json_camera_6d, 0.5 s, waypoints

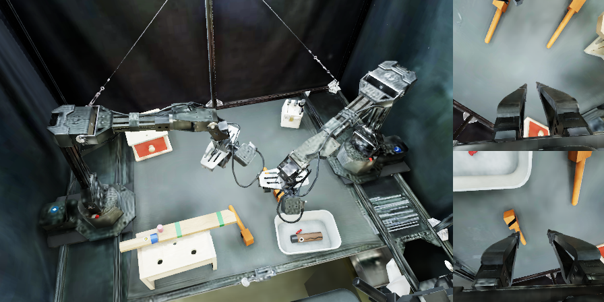R 152 126 908, -16 49 86, -98 0 -18, 45. L -7 39 889, 17 56 81, -54 74 -40, 14. Camera 905, -1 -61 -79
{"right": {"position": [0.152, 0.126, 0.908], "rotation": [0.091, 0.872, -0.480, -0.984, 0.004, -0.181], "gripper": 0.045}, "left": {"position": [-0.007, 0.039, 0.889], "rotation": [0.823, 0.373, -0.428, -0.543, 0.737, -0.402], "gripper": 0.014}}

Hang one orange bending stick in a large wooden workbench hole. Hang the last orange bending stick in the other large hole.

{"right": {"position": [0.194, 0.142, 0.966], "rotation": [0.331, 0.898, -0.289, -0.938, 0.279, -0.207], "gripper": 0.045}, "left": {"position": [0.036, 0.094, 0.844], "rotation": [0.668, 0.631, -0.394, -0.744, 0.584, -0.325], "gripper": 0.031}}
